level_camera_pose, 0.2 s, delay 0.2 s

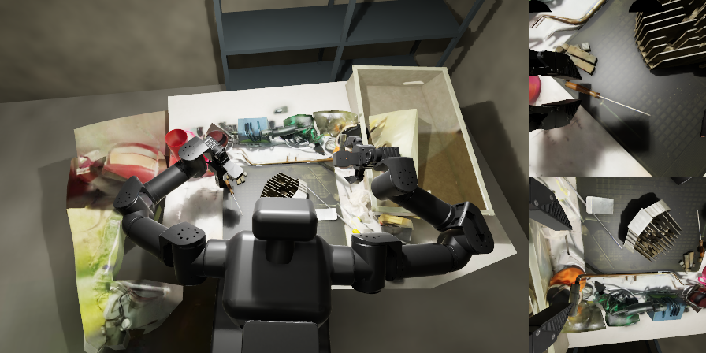R 302 994 595, -17 90 40, -4 -41 91, 108. L -160 1199 620, 9 100 4, -69 9 -72, 34. Camera 1275, 0 88 47, 100 0 0
R576749399483590540496459591108 L460800405509600504431509428034

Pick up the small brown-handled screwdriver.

R576748399483590540496459591108 L460806406500600501411501454034
